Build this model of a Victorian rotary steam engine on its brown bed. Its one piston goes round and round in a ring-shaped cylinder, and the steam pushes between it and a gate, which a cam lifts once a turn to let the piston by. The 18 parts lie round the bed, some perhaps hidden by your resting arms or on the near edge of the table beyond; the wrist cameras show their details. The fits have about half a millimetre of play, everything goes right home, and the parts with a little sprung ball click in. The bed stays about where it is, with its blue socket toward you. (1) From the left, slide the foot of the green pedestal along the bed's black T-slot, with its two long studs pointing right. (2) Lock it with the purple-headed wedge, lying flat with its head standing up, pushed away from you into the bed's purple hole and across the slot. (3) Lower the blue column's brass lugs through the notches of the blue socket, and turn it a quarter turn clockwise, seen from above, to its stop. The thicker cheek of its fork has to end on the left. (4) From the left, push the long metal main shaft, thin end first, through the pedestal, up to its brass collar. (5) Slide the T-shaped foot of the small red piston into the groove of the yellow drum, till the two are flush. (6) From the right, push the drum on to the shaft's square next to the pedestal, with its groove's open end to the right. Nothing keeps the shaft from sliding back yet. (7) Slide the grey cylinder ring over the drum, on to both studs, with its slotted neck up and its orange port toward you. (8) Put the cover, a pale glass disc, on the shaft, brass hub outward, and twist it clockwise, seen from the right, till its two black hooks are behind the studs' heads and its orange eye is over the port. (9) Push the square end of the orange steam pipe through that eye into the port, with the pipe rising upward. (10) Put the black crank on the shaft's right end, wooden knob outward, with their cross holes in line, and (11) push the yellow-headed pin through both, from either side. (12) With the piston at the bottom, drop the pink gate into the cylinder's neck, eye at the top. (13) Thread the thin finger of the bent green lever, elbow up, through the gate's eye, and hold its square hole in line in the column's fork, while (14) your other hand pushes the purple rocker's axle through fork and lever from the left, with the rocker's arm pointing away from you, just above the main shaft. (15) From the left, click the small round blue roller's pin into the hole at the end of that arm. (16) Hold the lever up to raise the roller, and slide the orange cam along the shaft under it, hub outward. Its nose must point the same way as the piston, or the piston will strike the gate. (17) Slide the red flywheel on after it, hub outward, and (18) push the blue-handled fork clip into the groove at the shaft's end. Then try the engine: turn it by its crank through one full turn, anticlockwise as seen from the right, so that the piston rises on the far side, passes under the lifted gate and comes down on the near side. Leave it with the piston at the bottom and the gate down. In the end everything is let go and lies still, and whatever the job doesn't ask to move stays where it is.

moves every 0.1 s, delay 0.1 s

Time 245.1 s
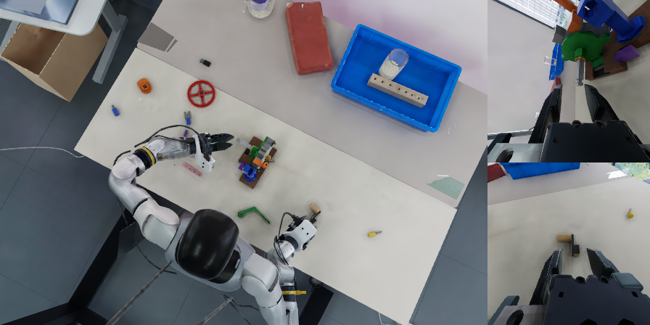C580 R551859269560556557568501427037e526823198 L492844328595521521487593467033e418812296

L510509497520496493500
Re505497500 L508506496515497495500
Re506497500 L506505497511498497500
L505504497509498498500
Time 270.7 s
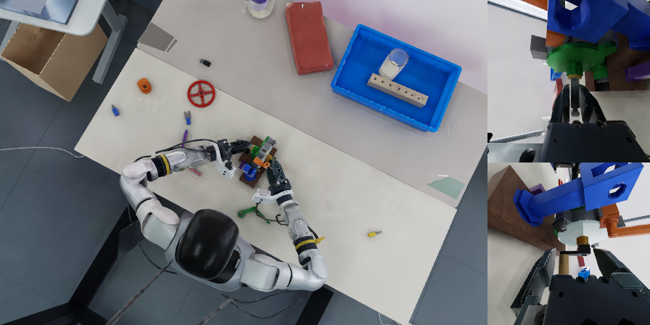C580 R519853314467518593518405525059e547824232 L504849327592527528480594473012e423818297

hold
R504495491499501499500
R507492481497502498500
R509490475496502497500
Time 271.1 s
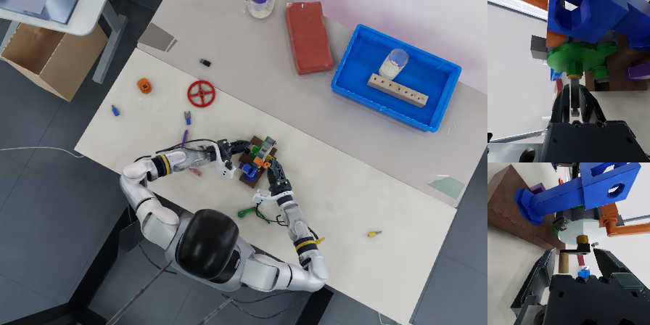C580 R521852311468520593516405526059e548822229 L504849327592527528480594473012e423818297

R508488476497502497500
R516485478493502494474
R525484479489502491474
R525485484489501492485
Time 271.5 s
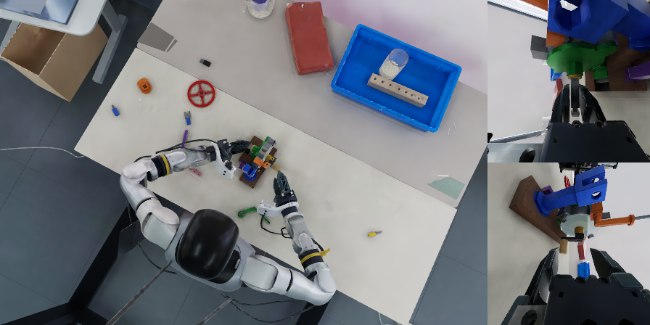C580 R527848302472531591509407534035e551812222 L504849327592527528480594473012e423818297

R526488484488501493500
R529491482486501492500
R527493484488502492500
R526494484488502493500
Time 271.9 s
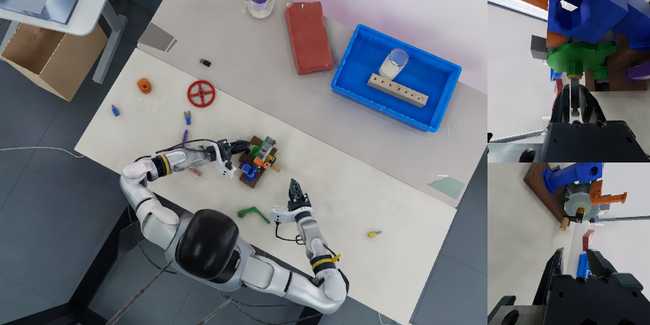C580 R535845297476545586500412547034e553799220 L504849327592527528480594473012e423818297

R530496482487502492500
R528497484488501492500
R531498484488502492500
R535500481486502490500
